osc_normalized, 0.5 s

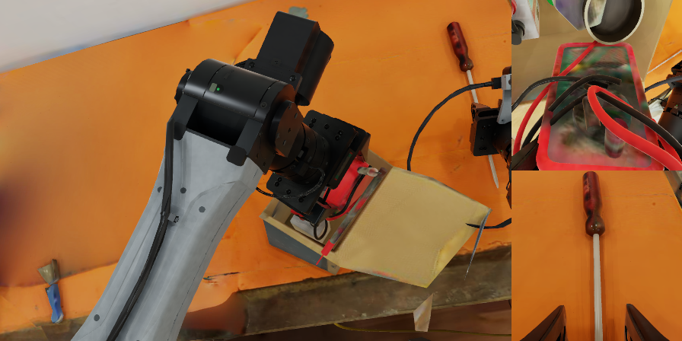R 413 -343 52, 80 -10 -59, -12 -99 0, 39. L 295 -71 224, -10 -41 -91, 69 -69 23, 66. Camera 151 -35 713, 35 13 -93, -17 -96 -20

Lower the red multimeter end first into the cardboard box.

[0.000, 0.000, 0.000, 0.000, 0.000, 0.000, 0.21, 0.050, -0.069, -0.314, 0.125, 0.120, -0.003, 0.07]
